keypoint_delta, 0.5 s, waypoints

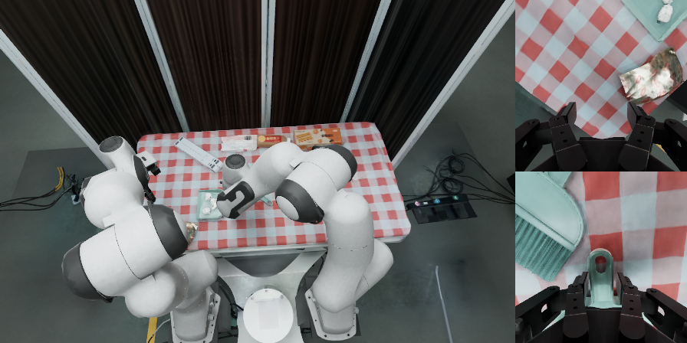R -119 1201 555, -11 99 0, -6 -1 -100, 33. L -432 1049 518, 0 100 0, 70 0 -72, 60. Camera 1236, -1 86 51, 100 1 0

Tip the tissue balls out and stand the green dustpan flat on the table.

R515478498480497470483498536 L500500500503500497497500503
